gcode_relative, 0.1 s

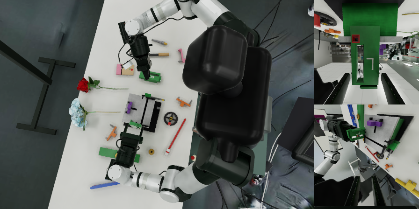R 320 -116 276, -40 71 -58, 5 -61 -79, 24. L 333 141 194, -1 -97 -26, 100 -1 0, 69. Camera 198 234 1250, 5 -22 -97, -98 -22 0

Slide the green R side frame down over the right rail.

T1 G91 G1 X-0.1 Y-4.4 Z-7.7 A-1.5 B-1.3 C-0.9 S65.0
T2 G91 G1 X-0.1 Y7.0 Z2.0 A0.0 B0.0 C0.0 S69.4
